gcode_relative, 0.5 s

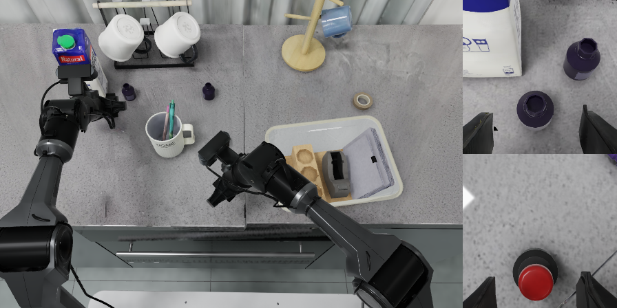R 308 13 79, 24 27 -93, 74 -67 0, 47. L 494 328 97, 64 6 -77, 9 -100 0, 51. Camera -3 8 849, 44 0 -90, 1 -100 1

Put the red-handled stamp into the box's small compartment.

T1 G91 G1 X-0.7 Y-0.3 Z-14.8 A-0.9 B0.4 C0.1 S45.6
T2 G91 G1 X0.0 Y0.0 Z0.0 A0.0 B0.0 C0.0 S50.2
